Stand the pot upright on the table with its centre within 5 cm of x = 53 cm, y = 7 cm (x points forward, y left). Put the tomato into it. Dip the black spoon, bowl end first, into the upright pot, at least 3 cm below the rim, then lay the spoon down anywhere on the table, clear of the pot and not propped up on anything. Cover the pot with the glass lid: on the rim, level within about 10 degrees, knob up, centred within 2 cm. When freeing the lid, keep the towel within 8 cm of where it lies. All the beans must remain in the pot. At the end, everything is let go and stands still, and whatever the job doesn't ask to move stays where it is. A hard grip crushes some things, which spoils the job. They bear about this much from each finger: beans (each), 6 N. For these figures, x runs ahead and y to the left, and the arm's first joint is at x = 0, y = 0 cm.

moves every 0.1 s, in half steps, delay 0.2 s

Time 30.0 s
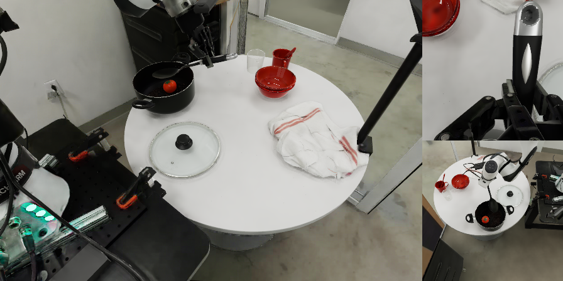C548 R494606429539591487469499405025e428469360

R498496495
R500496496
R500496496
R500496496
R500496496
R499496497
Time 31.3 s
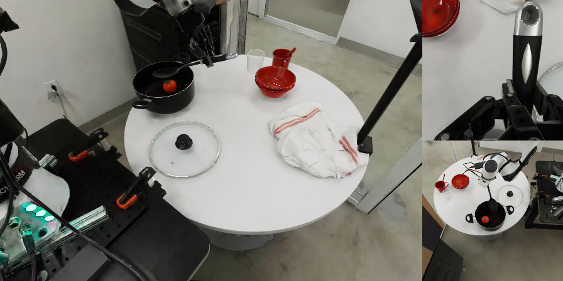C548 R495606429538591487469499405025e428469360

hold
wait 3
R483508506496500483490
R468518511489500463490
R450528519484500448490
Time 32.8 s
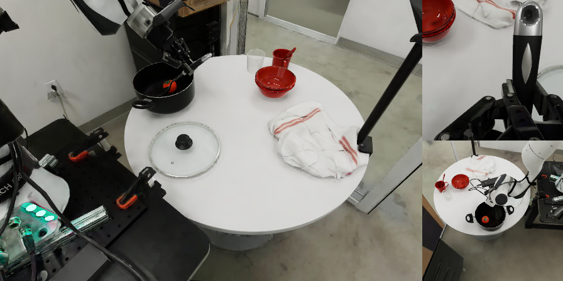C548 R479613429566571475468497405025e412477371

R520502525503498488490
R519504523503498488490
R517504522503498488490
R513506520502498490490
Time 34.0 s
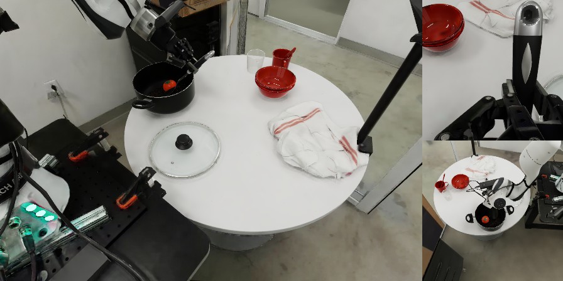C548 R482613433570567476469499405025e411481374

R497498497
R497498497
R497498497
R497498497
R517486490507500516490
R537474482511500532490
R564462474518500557490
R583452464525500579490
R585470469531520573490
R578492482535538557490
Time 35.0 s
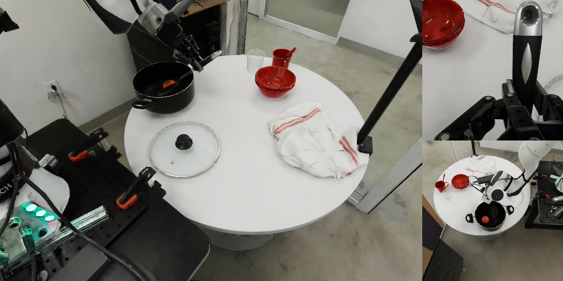C548 R490611431556580480468498405025e419476369

R565524500535558542490
R550554520532570532490
R555570535532578528490
R570582541531584525490
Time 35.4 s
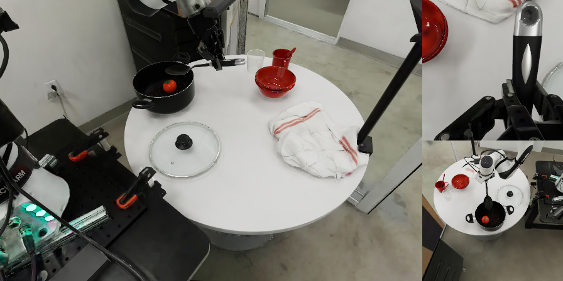C548 R503608426533593484449503414025e433472361

R578588537529590524490
R580590536528592526490
R573592533528592526490
R566592535528592526490
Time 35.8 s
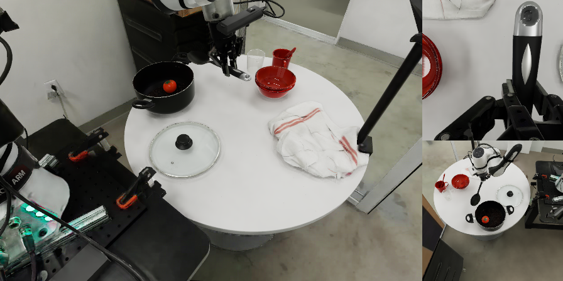C548 R513617428513599490415506448025e444482362

R564618534522570520490
R564646534516548515490
R549670533510526508490
R536688534506516507490
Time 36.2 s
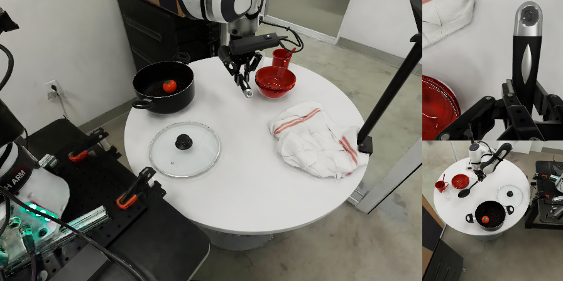C548 R521627429502600497402502480025e453493363

R523666533505510504490
R519638533507506503490
R517598533508506501490
R519566529509506499490
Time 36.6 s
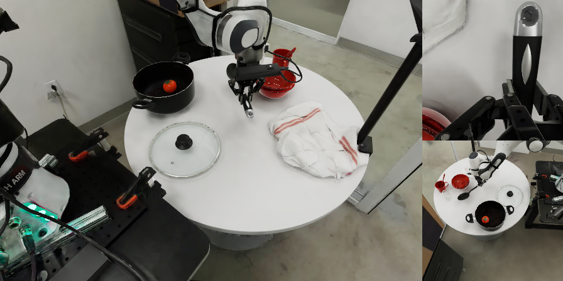C548 R525650429499600497401499486025e459511365

R518540526509506499490
R515526523508506501490
R512518520508506501490
R509516516508506501490
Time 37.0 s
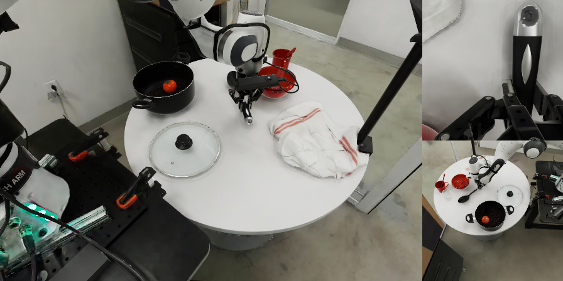C548 R525658431500600497401499486025e460521366

R506518513506506502490
R504518510506506502490
R505518509506504502490
R504514506
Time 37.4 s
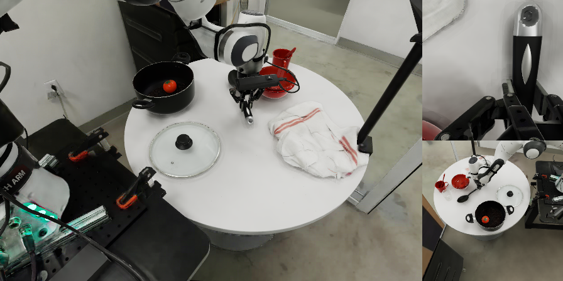C548 R526659432500600499401499487025e460522366

R502508505
R502502505
hold
hold
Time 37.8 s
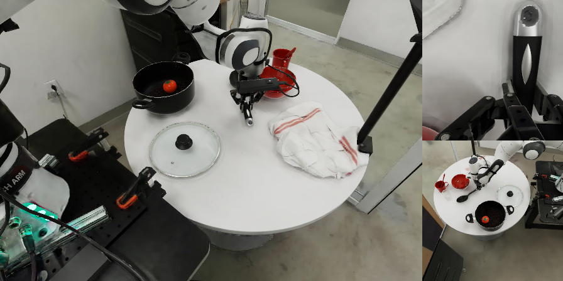C548 R527661432499600500401499490025e461525366

hold
hold
hold
hold
hold
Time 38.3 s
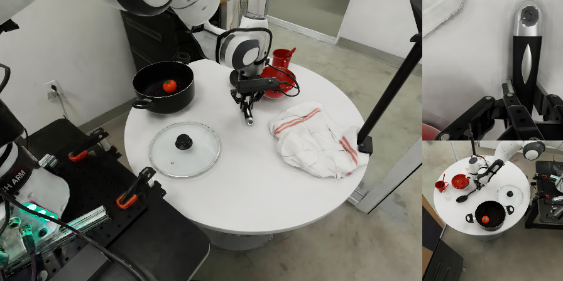C548 R527661433499600501401499489025e461525366

hold
hold
R499498497498500499525
R499498497498500499525
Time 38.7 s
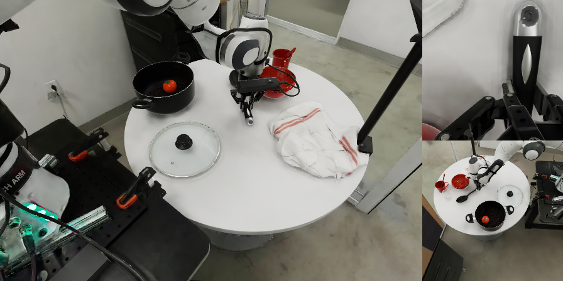C548 R527661433499600501401499489025e461525366

R499498497498500499525
R499498497498500499517
R499498497498500499507
hold
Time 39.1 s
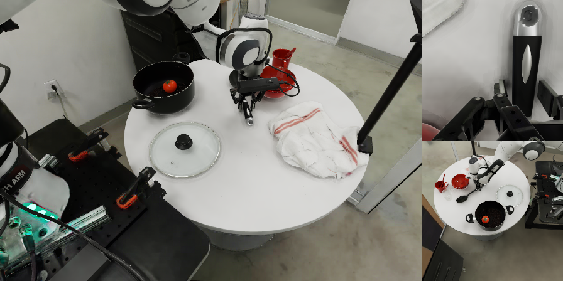C548 R527661433499600501401499489047e461525366

hold
R500498496
R500498496
R500498496
R500498496
hold
R497468497
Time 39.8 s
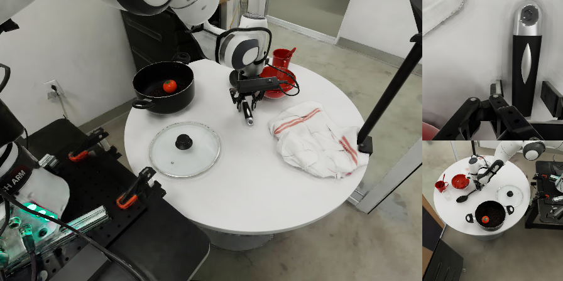C548 R527661433499600501401499488050e461525366

R497436497
R458420466500502500520
R420412431499502502520
R376428395499502502517
R347442370499504502507
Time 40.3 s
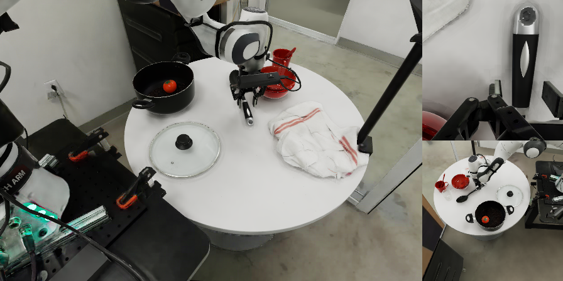C548 R527655433500600501401500488058e460519366

R330452355
R320460347497504503500
R322458347
R329452357
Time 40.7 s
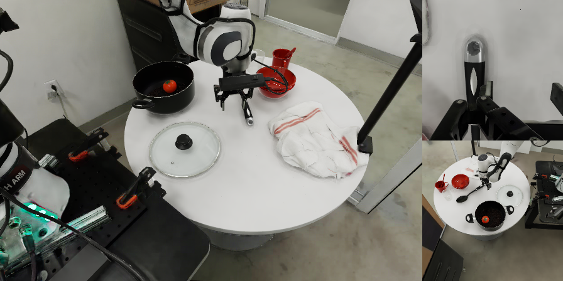C548 R510649419500600501401500490070e456499364

R336448366500502500500
R340448372
R362452391
R385456411503502499500
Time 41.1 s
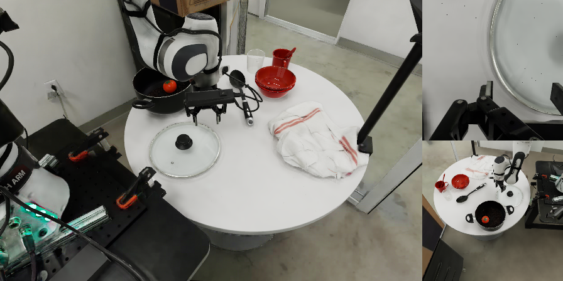C548 R486646398499600500400499491070e449484360

R428464448
R463470479
R487478499
R498482510
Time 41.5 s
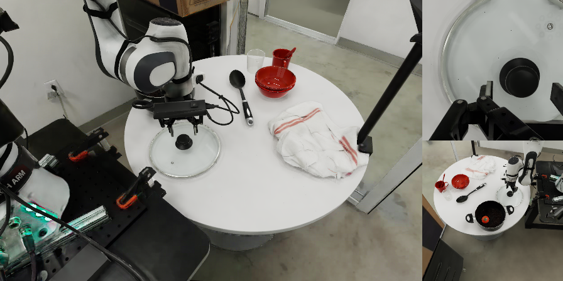C548 R469642383498600499400498492070e444476357

R501486513
R499490514
R497492512
R496494509
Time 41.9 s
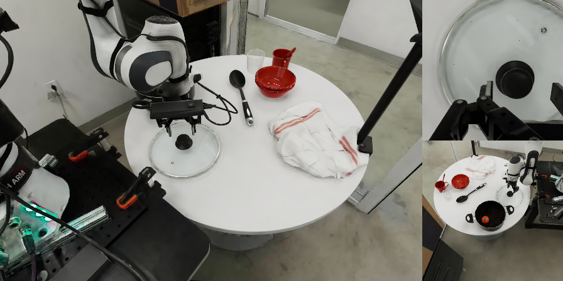C548 R470641383499600500400499493070e443474357

R495496507
R497498503
hold
hold
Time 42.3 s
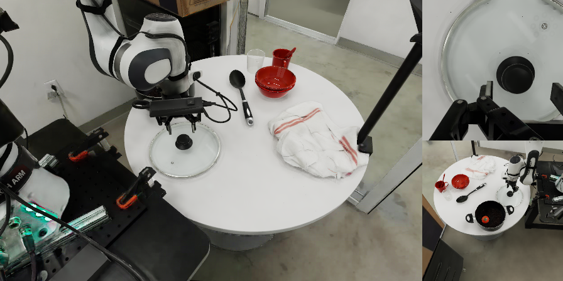C548 R470640384499600501400499492070e442474356

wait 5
R500526500
R500552500
R500568500
R502580501
R507574505
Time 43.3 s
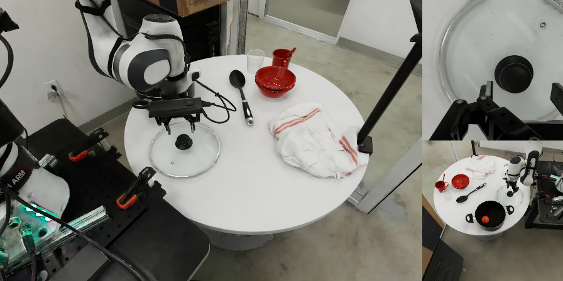C548 R469641384499600501400499492070e443475357

R510566508
R511548511
R511534511
R511526511
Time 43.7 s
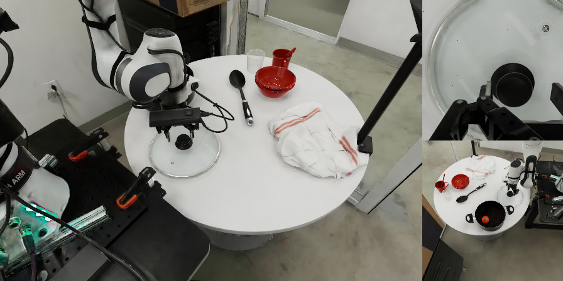C548 R468649383499600500400499492070e445480361

R512520509
R510520506
R509518506
R506514502
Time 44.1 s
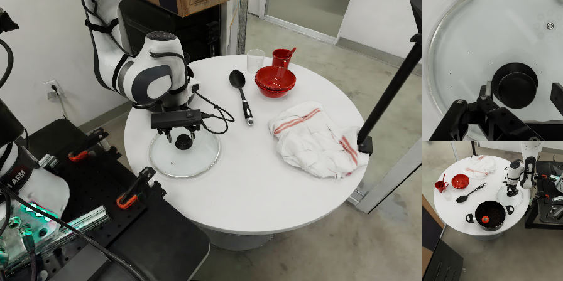C548 R468650384499600501400499492070e446483362

R502510501
hold
hold
R500496500
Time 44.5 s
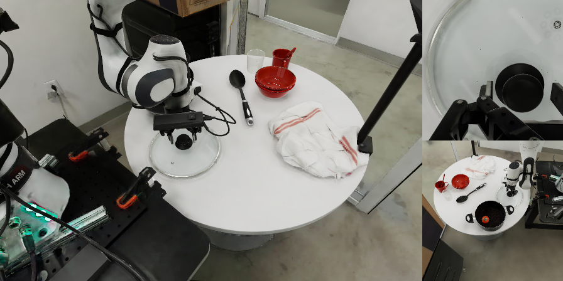C548 R469653385499600501400499492070e447485362

R500494500
R500494500
R500494500
R500494500
R500494500
R500494500
R500494500
R500494500500500500460
R498496499500500500460
R499496497500500500460
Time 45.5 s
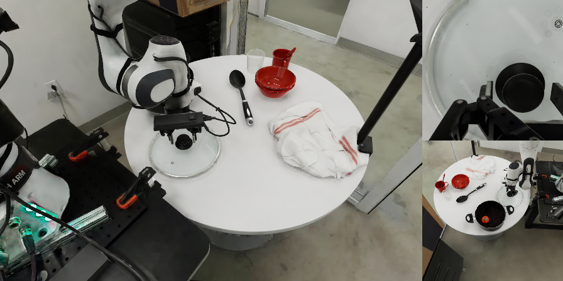C548 R469653385499600501400499492067e447485363

R497498497498500499460
R497498497498500499460
R498498495498500499460
R498498495498500499460
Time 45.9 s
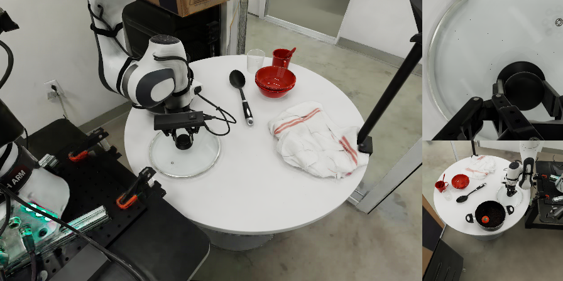C548 R469653385499600501400499492046e447485363

R498498495
R498498495
R497498497
hold
R508484490
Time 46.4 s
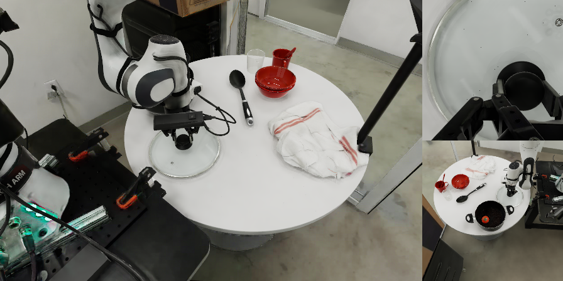C548 R469653385499600501400499492046e447485363

R519468484
R552458461
R582452440
R606458422
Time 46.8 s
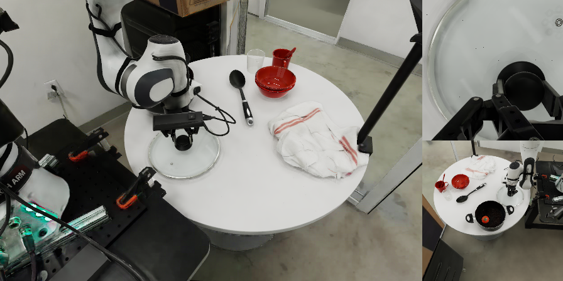C548 R470651383500600500400500493046e448483361

R622468411
R623482407
R619496412
R601508435503496503490
